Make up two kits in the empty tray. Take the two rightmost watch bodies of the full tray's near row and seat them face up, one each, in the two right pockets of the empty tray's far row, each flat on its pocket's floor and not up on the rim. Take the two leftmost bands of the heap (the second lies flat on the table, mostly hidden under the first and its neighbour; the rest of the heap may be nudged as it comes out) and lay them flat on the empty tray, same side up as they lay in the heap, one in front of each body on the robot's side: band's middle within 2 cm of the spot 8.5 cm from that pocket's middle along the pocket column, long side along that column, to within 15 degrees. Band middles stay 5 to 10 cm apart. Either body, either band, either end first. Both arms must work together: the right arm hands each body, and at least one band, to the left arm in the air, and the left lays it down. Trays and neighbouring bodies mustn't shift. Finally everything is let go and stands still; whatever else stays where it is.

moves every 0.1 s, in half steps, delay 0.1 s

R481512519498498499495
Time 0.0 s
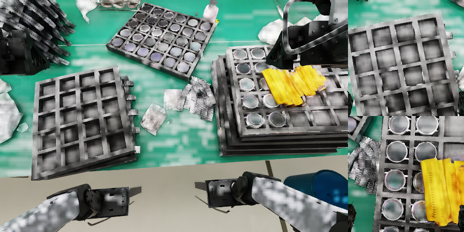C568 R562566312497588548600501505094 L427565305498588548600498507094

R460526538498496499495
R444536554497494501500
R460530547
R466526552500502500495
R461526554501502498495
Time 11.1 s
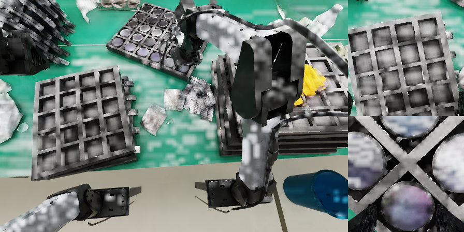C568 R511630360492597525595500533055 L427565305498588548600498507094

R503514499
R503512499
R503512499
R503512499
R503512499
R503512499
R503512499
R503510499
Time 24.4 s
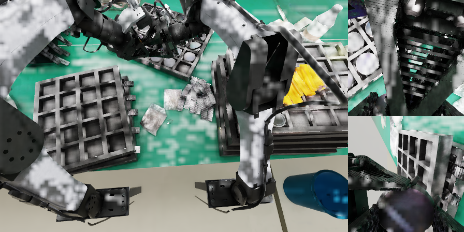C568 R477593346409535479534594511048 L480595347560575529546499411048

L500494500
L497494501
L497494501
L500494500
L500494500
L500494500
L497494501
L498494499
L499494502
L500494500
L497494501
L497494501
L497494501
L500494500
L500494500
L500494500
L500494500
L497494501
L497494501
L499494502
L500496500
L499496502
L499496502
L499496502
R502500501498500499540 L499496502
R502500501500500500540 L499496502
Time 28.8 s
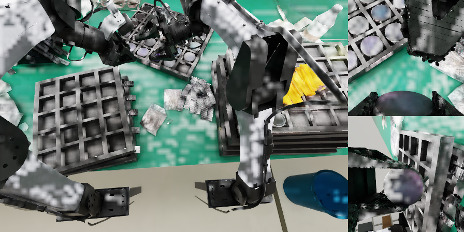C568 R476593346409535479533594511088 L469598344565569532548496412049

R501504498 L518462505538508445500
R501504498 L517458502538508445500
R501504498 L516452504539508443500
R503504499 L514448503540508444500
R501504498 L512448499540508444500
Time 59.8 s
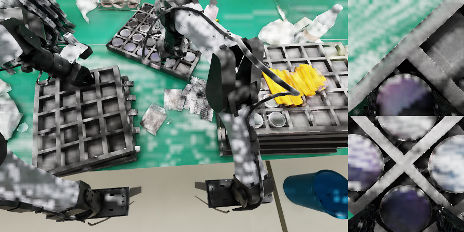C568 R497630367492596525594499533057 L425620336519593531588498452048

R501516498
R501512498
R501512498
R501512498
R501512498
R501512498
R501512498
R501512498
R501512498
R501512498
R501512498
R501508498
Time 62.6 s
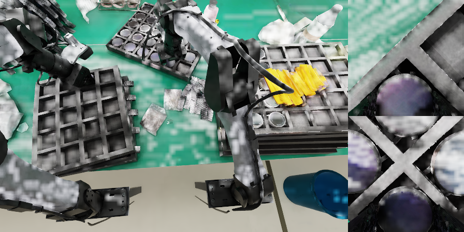C568 R497632367493597524594499533049 L425620336519593531588498452048

R500502500499500502490
R500500500499500502490
R500500500499500502495
R500500500499500502495
R498500499499500502495
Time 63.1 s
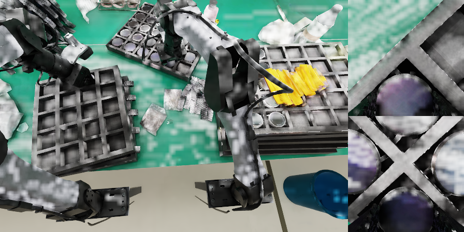C568 R497632367493597524594499533048 L425620336519593531588498452048

R500500500499500502505
hold
hold
L500500500498500499514
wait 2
L499504493496498500494
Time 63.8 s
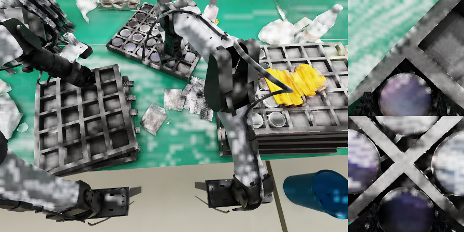C568 R497632367493597524594499533048 L425620338520592533587499451060

L500504491494498499494
L498504490493498501495
L500504491493498501500
L500504491493498501500
L498504490493498501500
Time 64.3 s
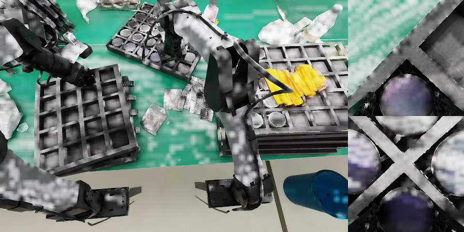C568 R497632367493597524594499533048 L425620338520592533587499451053

R495454502509500505500 L501456489507498504500
R492406503518500509500 L503408490520498508500
R487390495514500521500 L531382493527508505500
R479372489510498532500 L556360500531518501500
R477372483505498539500 L580376501526526493504
R474380477498496542500 L590398504519532490500
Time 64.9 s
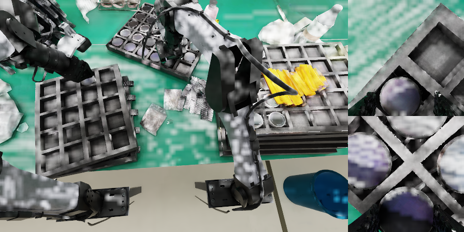C568 R494627366484596523594507535048 L431608339523588541584504446054

R479390480497498541500 L587412502515532490500
R481396481494498542500 L588416501515534490500
R480398478494498542500 L589418502513536489500
R474400475494498542500 L588424501513536489500
R474404473492498541500 L589430503511536488507
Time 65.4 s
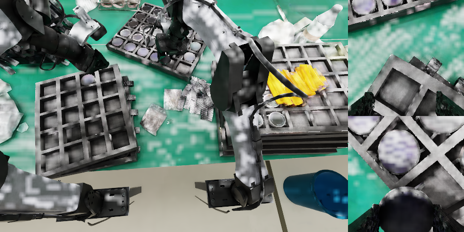C568 R491621362465593513590529534048 L448598341538583541571502430056

R472400472491498543500 L589440502506536488507
R473398474491498543500 L588446501505536487500
R474400475491498543500 L587444498506536488500
R475404474491496543500 L588442496506536488500
R476412469489496542500 L586440495506536488500
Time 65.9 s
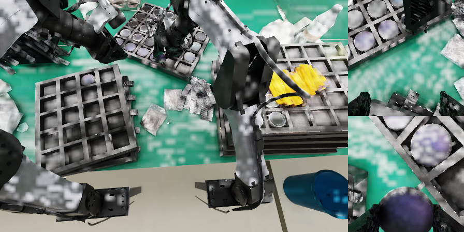C568 R487615359447585503582549530048 L465592344553578534555499416063

R471410465487496547500 L560450493505526491500
R468408461482496552500 L532464487503516495500
R469406456478494554500 L509472482501508498500
R467398456479494557500 L503474486
R477408463486496544500 L501474489
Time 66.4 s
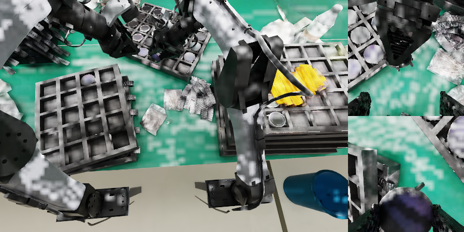C568 R482609354429570491566571523048 L473589345559575529546498411063

R477414461487496543500 L501474489
R479408467489496542500 L500474491
R480402469491496543500 L500474491
R485400481501498537500 L500474491
R489406483500498534500 L500474491
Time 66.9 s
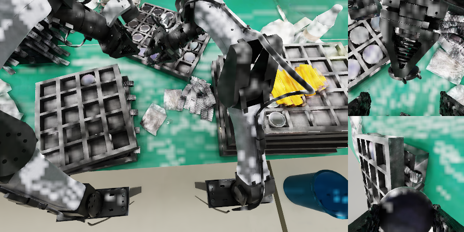C568 R478607349418555481553584512048 L473589345559575529546498411063

R490408481501498532500 L500474491
R490406481503498533500 L502476492
R491408479501498532500 L501480494
R491406479501498532500 L501486494
R492404485505498530500 L500488496
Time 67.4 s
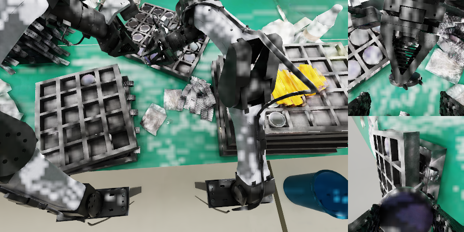C568 R476605347413544477544589507048 L473587344560575528545498411063

R496410487508498524500 L499488497
R499414488509500521500 L499488497
R501418489511500517500 L499488497
R501420489512500515500 L499488497
R501418489512500515500 L499488497
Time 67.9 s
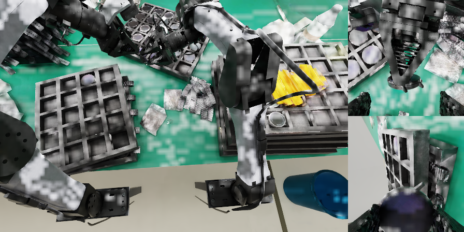C568 R476604347412540476540591505048 L473587344560575528545498411063

R501418489512500515500 L499488497
R501420489512500515500 L501488498
R501420489510500515500 L501488498
R501422489510498515500 L501488498
R502422488510498515500 L498488499
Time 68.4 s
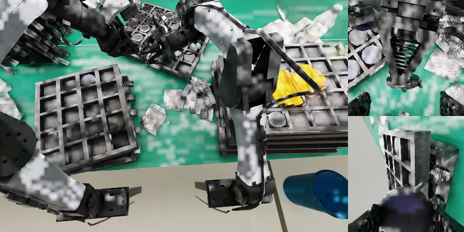C568 R476604347411540477540592505048 L473587344560575528545498411063

R503420490512498515500 L498490499
R503422490513498514500 L501490498
R503422490513498514500 L501492498
R503422490513498514500 L501492498
R503422490513498514500 L498492499
R503422490513498514500 L498492499
R503426490511500513500 L499492497
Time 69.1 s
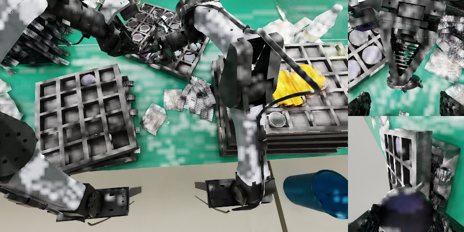C568 R476602347411539477538592506048 L473587344560575528545498410063

R502434492511500510500 L501492498
R503456495508500506500 L501492498
R501484498 L501492498
L499492497
L499492497
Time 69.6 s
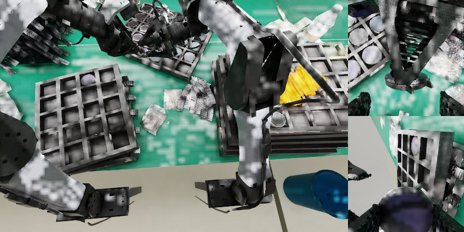C568 R476594346409536478534593510048 L473587344560575528545498410063

L498492499
L501492498
L501492498
L508504502
L514516507
L512516506
L518524509
L517530511
L517534511
L512530511
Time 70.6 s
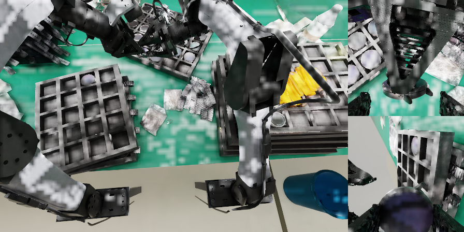C568 R476594346409536478534593510048 L476589344560574528542500409063

L508530511498494499500
L507530513499494502500
L510534512497494501500
L511534513497494501500
L509538514497494501500
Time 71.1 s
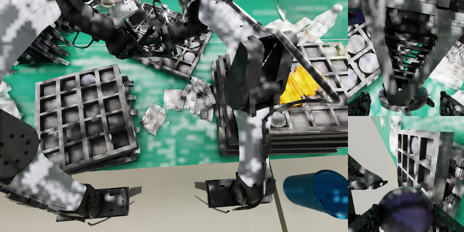C568 R476594346409536478534593510048 L478590345561574529542501409063

L505536512496492503500
L502532510496492503500
L500530509496494503500
L498528508496494503500
L498530508495494504500
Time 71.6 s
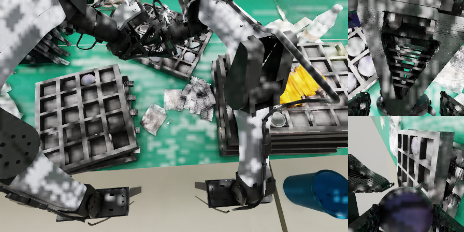C568 R476594346409536478534593510048 L479591346561573529542501409063

L498530508494494503500
L498530508495494504500
L498530508495494504500
L498530508495494504500
L498530508495494504500
L498530508495494504500
L496528507494494503500
L495524506495494502500
L495516504
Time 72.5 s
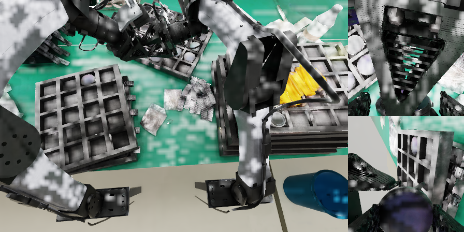C568 R476594346409536478535593510048 L479594346560574529544500410063

L496510503
L495506504
L496506503
L496506503
L496506503
L496506503
L496506503
L496506503
L496506503
L496506503
L496506503
L496506503499498502495
L497506501499498502495
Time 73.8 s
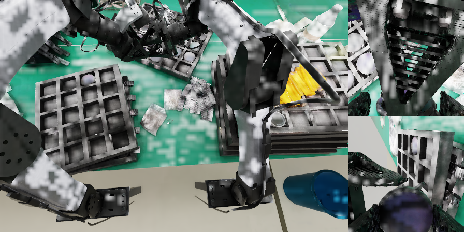C568 R476594346409536478534593510048 L479594346560574529544500410060

L497506501499500502495
L497504501500500500495
L497504501500500500495
L497504501500500500495
L498504499500500500495
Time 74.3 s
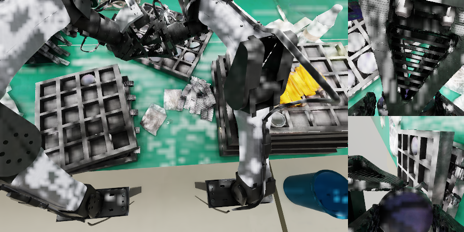C568 R476594346409536478534593510048 L479594347560574530545500411052

L497504501500500500495
L497504501500500500495
L499502502500500500495
L499502502500500500495
L499500502500500500495
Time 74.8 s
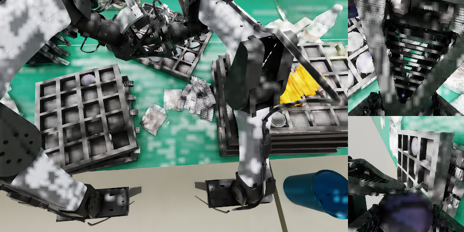C568 R476594346409536479534593510048 L479594346560575529545499410048

L498502504500500500508
L498502504
L499502502
L498502504
L498500504
L496500503
L499502502
R500500500500500500540 L499502502
